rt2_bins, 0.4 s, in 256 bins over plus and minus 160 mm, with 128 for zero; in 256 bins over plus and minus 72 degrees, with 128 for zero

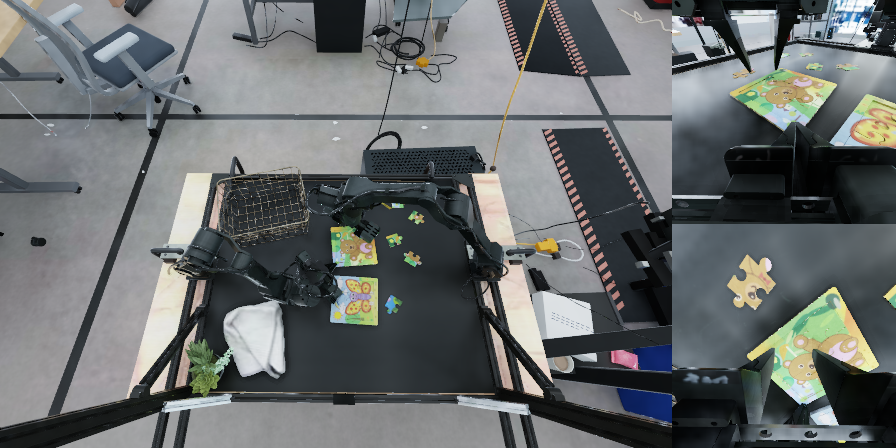R 133 -30 42, 0 1 -100, -60 -80 0, 44. L 11 25 13, 62 -68 -39, -74 -68 0, 0. Camera -247 14 910, 42 0 -91, 0 -100 0

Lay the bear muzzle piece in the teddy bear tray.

0 184 139 122 128 128 73 90 128 128 128 128 128 128 255
